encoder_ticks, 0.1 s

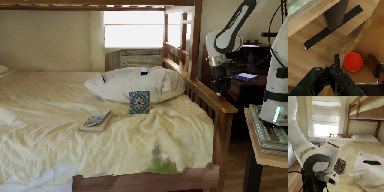R joints -16 -16 -3 -169 6 137 13, 235 -62 202, -24 18 -95, 60 80 0, 49. Camera 313 1199 590, 26 -91 -31, -96 -28 1
1863,1864,2013,120,2119,3608,2200,49

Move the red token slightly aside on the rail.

1866,1855,2012,117,2120,3607,2201,50
